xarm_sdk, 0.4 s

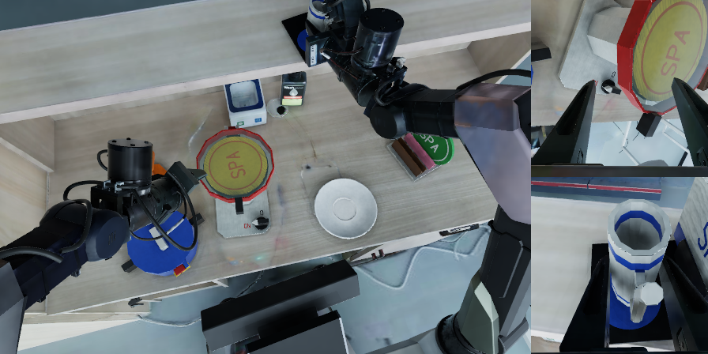R 561 -245 320, 98 2 -21, 2 -100 1, 34. L 384 61 195, 38 -48 -79, 24 -77 59, 58. Camera 140 0 792, 34 -12 -93, -32 -95 0
right.set_servo_cartesian([561.2, -245.1, 319.8, 178.4, -77.7, 2.6])
right.set_gripper_position(275)
left.set_servo_cartesian([383.9, 60.6, 195.1, 143.3, -10.2, 24.5])
left.set_gripper_position(468)

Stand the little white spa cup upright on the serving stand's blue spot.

right.set_servo_cartesian([561.2, -244.6, 319.5, 178.2, -77.8, 2.8])
right.set_gripper_position(186)
left.set_servo_cartesian([365.7, 101.0, 162.4, 157.2, -11.6, 22.0])
left.set_gripper_position(398)
